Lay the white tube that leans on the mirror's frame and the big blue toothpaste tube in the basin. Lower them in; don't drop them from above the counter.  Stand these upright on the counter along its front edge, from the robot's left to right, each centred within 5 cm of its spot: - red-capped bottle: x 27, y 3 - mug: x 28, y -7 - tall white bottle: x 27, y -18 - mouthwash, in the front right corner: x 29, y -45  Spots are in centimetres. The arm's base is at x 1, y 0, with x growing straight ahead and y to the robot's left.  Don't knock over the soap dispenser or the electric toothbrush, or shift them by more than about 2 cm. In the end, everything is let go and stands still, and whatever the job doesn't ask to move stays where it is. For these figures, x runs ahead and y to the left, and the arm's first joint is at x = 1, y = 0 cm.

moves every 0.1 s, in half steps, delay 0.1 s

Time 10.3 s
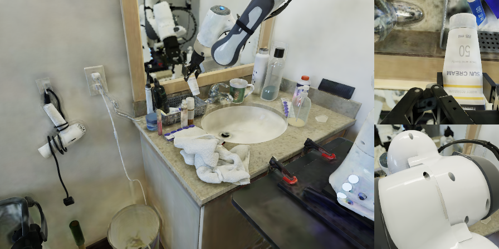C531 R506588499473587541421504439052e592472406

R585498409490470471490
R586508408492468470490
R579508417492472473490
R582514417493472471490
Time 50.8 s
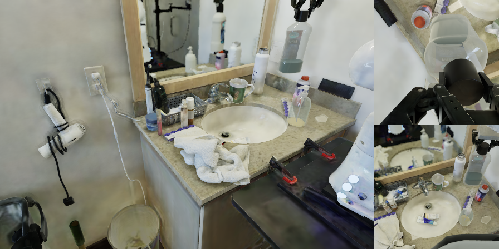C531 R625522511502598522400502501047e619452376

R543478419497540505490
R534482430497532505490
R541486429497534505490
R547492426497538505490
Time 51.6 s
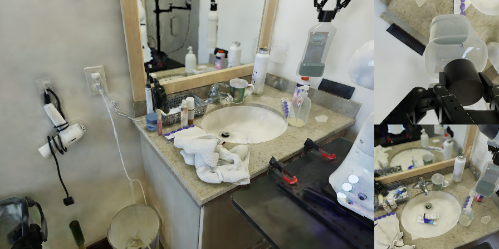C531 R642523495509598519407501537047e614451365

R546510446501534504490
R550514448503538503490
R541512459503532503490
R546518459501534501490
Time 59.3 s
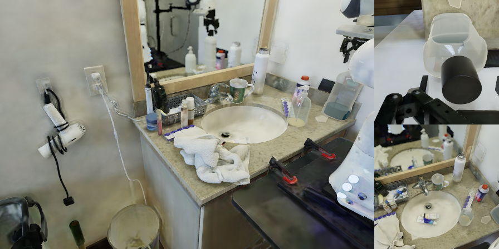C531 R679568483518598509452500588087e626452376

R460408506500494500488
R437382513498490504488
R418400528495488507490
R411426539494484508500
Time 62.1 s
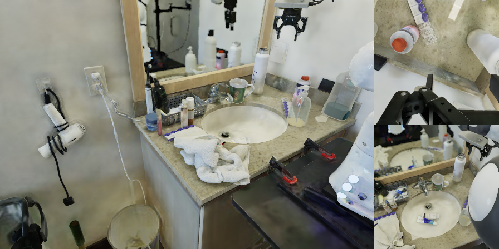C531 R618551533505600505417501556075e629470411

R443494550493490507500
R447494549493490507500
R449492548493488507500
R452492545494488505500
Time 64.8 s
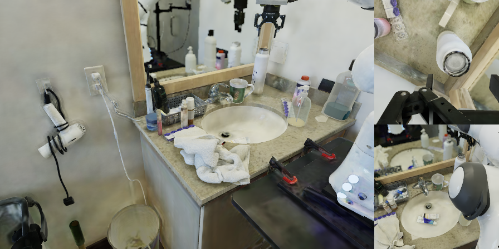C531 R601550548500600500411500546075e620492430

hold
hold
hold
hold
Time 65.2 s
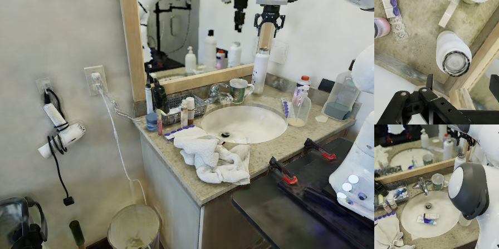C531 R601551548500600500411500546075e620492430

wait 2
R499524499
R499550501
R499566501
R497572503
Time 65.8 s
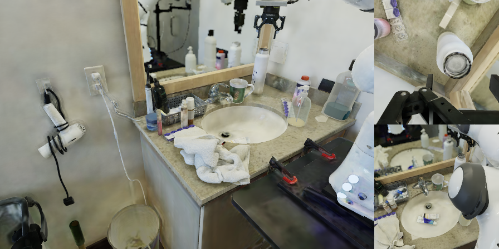C531 R601555548501600499411501546075e620493431

R497552503
R499542501
R500534500
R501532499
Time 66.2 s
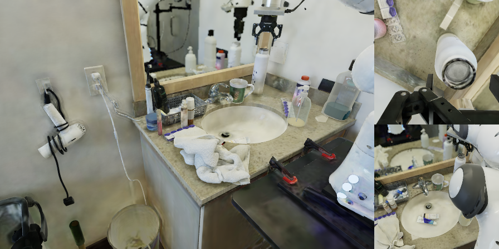C531 R600562549501600498411502545075e621495431

R501526499
R501524499
R501522499
R501524499
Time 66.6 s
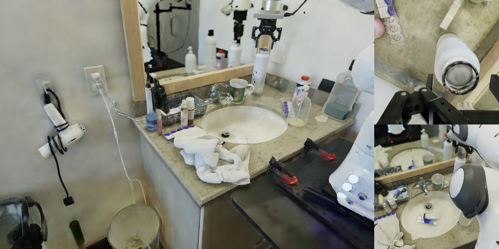C531 R601565549501600498411502545075e621495431

R501524499
R501526499
R500520500
R499514499
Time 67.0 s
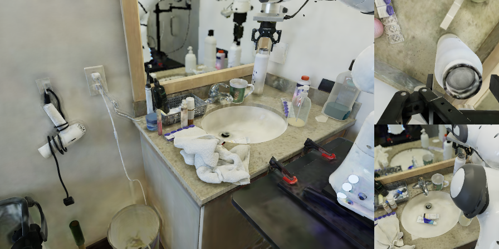C531 R601568549501600498411502545075e621495432

R499510499
R499506499504502502460
R500506500504502502460
R500506500504502502460
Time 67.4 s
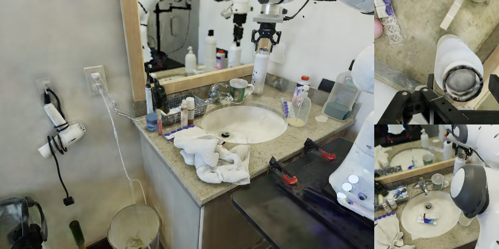C531 R601569549501600498411502545064e622495432

R500506500504502502460
R500504500504502502460
R500506500503502503460
R500506497503502503460
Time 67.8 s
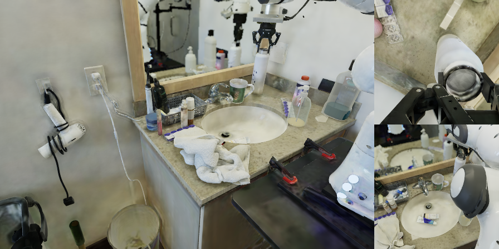C531 R601569549501600498411502545049e622495432

R500506497503502503460
R500506497
R500506497
R499506496
R498506494
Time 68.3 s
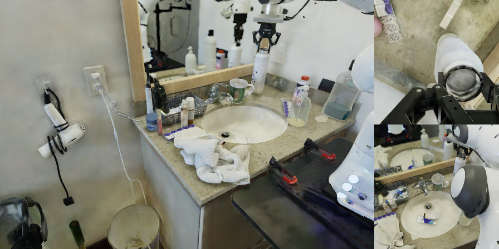C531 R601569549501600499411501545049e622495431

R493506493
R492506491
R492506491
R492506491
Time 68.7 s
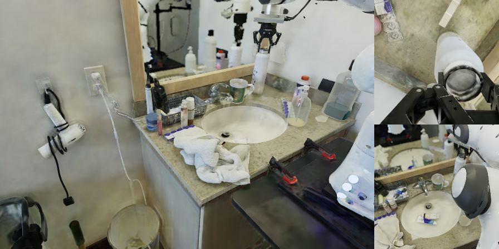C531 R602569550501600500411500545049e622494431

R492506491
R492506491
R492506491
R493506493
R492506494
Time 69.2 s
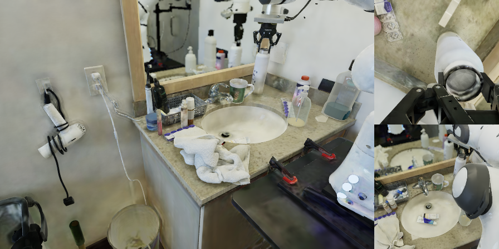C531 R602569549500600500411500545049e623493431

R492506494
R492506494
R492506494
R493480493
R495454488
R501430477
R511408464
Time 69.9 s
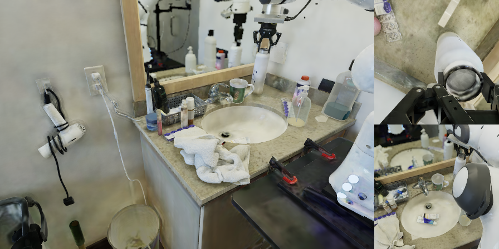C531 R601568549499600501411499545049e623491430

R528402441
R540406419
R545418406
R540432395
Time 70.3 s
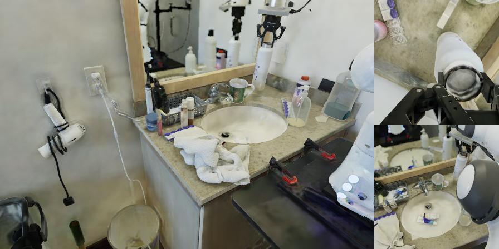C531 R605558542498600500412498547049e626483424

R535442392
R529450388
R521456412502496496490
R512458411503496495490
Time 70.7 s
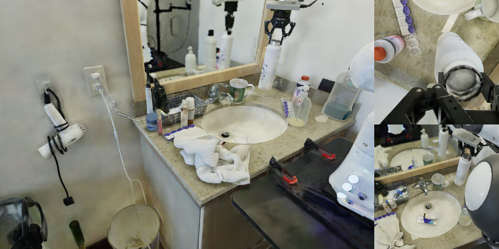C531 R609554529498600498412499548049e628471412

R504460411504494496490
R497458403504494499490
R500458425504494499490
R496458423506494498490
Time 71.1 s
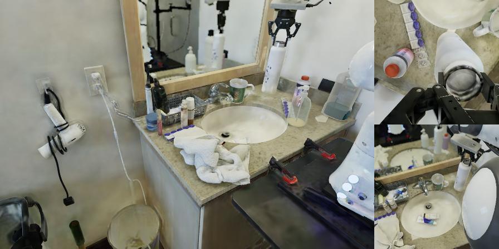C531 R608554516498600497412500548049e626463401

R491458420506494498490
R483458411506494498490
R486458433506494498490
R482456431506494498490
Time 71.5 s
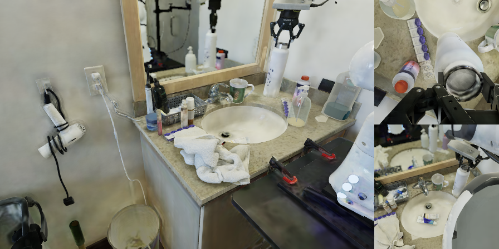C531 R606553504499600497413501549049e622457391

R476458431507492499490
R469460423507492499490
R477460443507492499490
R475458439509492498490
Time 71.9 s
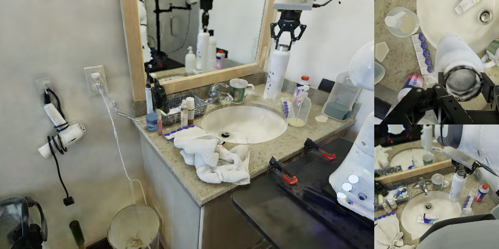C531 R602553493499600496413501549049e618453380

R473458436509492498490
R466458426507492499490
R471458443507492499490
R471456440509492498490
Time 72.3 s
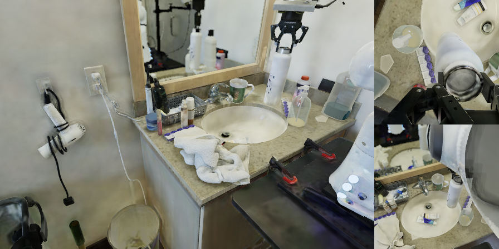C531 R599553482499600496413501549049e613451370

R473458436510492499490
R469458426508492501490
R475458445508490501490
R484456440510490499490
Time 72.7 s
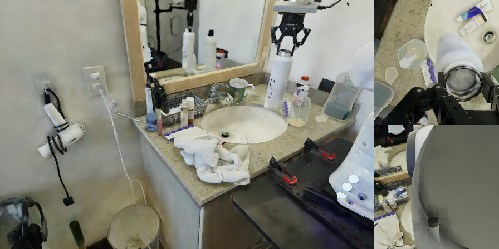C531 R597554470500600496413502549049e609451359

R490456434508490501490
R491458423508490501490
R491456441508490501490
R502456439507490502490
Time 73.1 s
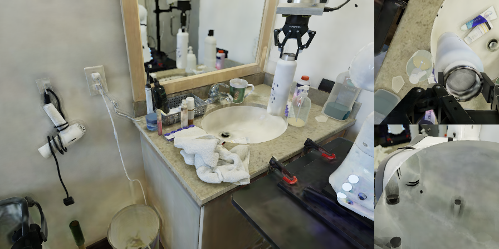C531 R597554459501600497413502550049e606453347

R512454436507490502490
R522456425505490503490
R512454441505490503490
R525454446504488504490
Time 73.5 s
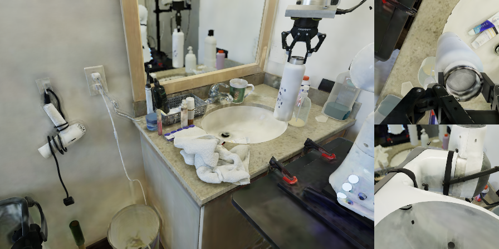C531 R602555450501600498414502550049e604455336

R535456453504488504490
R551458452504488504490
R535458467503488503490
R542464478503488503490
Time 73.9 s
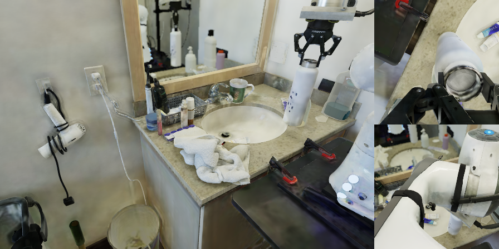C531 R610555442500600499414500550049e603458327

R553472490503488500490
R558474499501488499490
R551496506503488497490
R535510515503488497490
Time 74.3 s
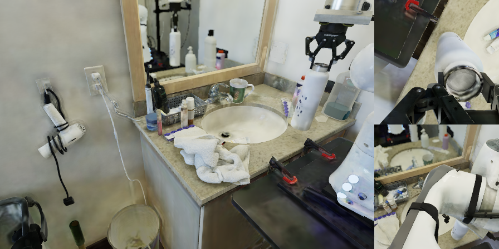C531 R617558438498600498413500550049e603460324

R520506520504488496490
R510508523503488497490
R505504527503488497490
R502498530503488497490
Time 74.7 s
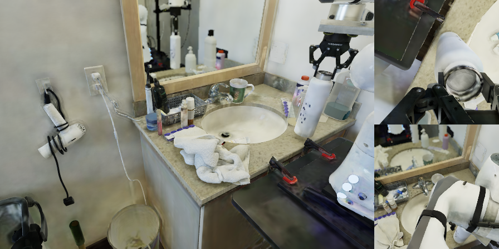C531 R620565437499600498414500550049e604459325

R498494531503488497490
R497490532504488499490
R494488532504488499490
R492486534504488499490
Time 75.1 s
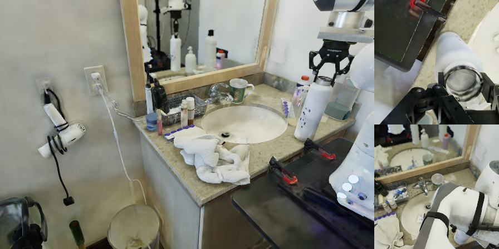C531 R621569437499600499414500550049e604458327

R491488532503488497490
R490494531501488499490
R491500529501488499490
R490502528501488499490
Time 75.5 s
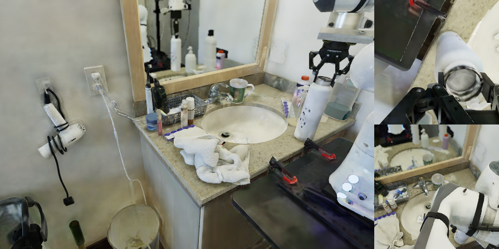C531 R621569437499600499414500551049e604458327

R490502528501488499538
R490502525501488499538
R489502523499488499538
R487496522499488499531
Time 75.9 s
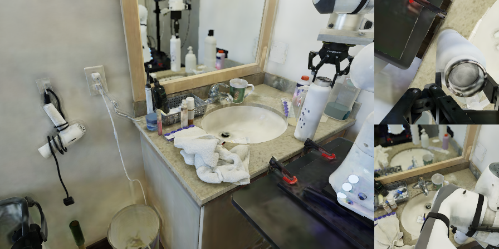C531 R622571437500600500414500551064e604458328

R486486526500488500522
R485480529501488499514
R485478529501488499505
R487478528501488499500
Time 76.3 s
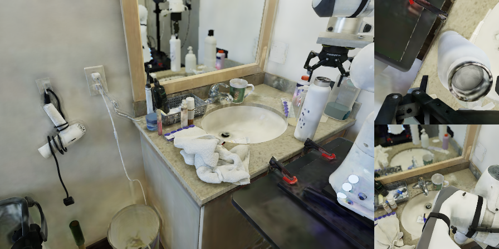C531 R622572437499600499414500551086e605457329

R486478526501488499500
R487478528501488499500
R486478526501488499500
R486478526501488499500
R486478526501488499500
R486478526501488499500
R486478526501488499500
R487480525500488500500
R492482521500492500500
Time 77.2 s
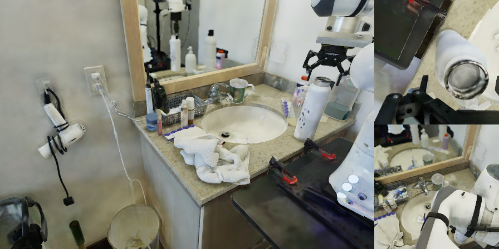C531 R620570439500600501412499548086e605457329

R498490513
R501494507
R501496504
R503496503
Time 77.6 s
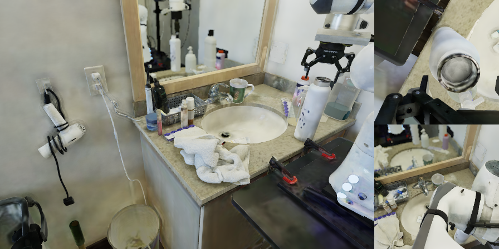C531 R620570440499600501412499547086e605457330

R503496503
R503496503
R503496503
R503494503
R503496503
R501496501
hold
